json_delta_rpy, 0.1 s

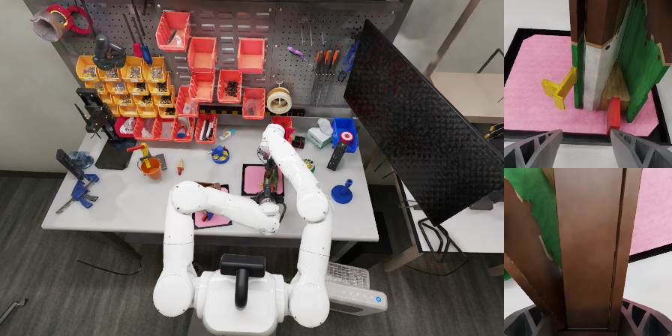R 632 -98 129, 29 -8 -95, 29 96 0, 32. L 475 -69 76, 73 2 -68, 6 -100 4, 34. Camera -113 -34 1198, 54 3 -84, 7 -100 1

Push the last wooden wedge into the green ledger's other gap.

{"right": {"grip": 0.00}, "left": {"position": {"x": -4.7, "y": 17.9, "z": 16.3}, "rotation": {"roll": -2.6, "pitch": -3.8, "yaw": 3.0}, "grip": 0.44}}
